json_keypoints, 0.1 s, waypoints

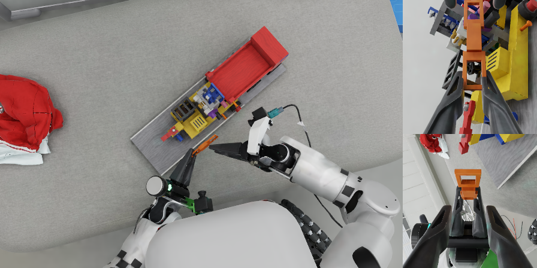R 246 -46 115, 32 82 -48, -31 -39 -87, 26. L 241 12 92, 79 -61 -3, -33 -38 -86, 14. Camera 204 9 1023, 9 -3 -100, -22 -97 1
{"right": {"points": [208.0, -143.9, 172.3, 253.3, -36.9, 134.5, 239.2, -55.0, 94.5]}, "left": {"points": [145.7, 85.2, 95.5, 235.0, 5.3, 77.5, 246.1, 18.3, 106.9]}}

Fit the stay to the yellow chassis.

{"right": {"points": [208.4, -144.2, 172.4, 253.7, -37.0, 134.9, 239.6, -55.3, 94.4]}, "left": {"points": [146.0, 81.8, 95.0, 235.8, 2.4, 83.7, 242.2, 9.7, 101.2]}}
